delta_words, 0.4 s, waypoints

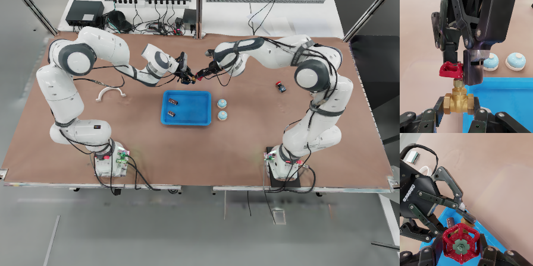R 7 985 766, -71 70 1, 57 57 59, 50. L -30 1016 769, 72 70 -1, -1 -1 -100, 39. Camera 1170, 1 93 37, 100 -1 0

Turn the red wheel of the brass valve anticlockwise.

R left 5 away 4 tipaway 40 ccw 39 close 40 L left 2 down 2 tipaway 0 close 39
